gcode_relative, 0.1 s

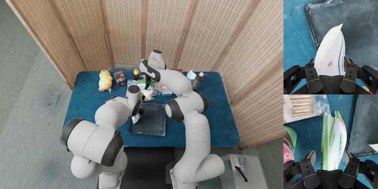R 632 52 126, -24 19 -95, -97 -4 24, 61. L 373 113 126, -2 -2 -100, -26 -96 2, 53. Camera -88 47 1193, 51 3 -86, 7 -100 1

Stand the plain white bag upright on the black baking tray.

T1 G91 G1 X0.0 Y0.0 Z0.0 A0.0 B0.0 C0.0 S60.8
T2 G91 G1 X0.0 Y0.0 Z0.0 A0.0 B0.0 C0.0 S12.4
